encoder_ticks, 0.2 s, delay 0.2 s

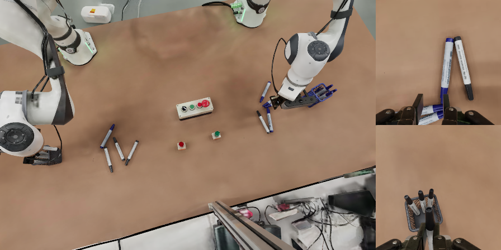R joints 54 32 -62 -109 -5 115 103, 563 -648 210, -20 -51 -84, -95 29 5, 13. L joints -14 20 1 -122 8 151 -12, 608 415 96, 17 2 -99, -9 -99 -4, 30. Camera 827 -93 951, -26 7 -96, 24 97 0
2663,2407,1342,808,1996,3360,3218,13,1894,2279,2058,660,2141,3761,1908,30

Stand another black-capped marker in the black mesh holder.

2671,2396,1326,791,1985,3376,3286,0,1908,2288,2039,661,2124,3774,1953,30
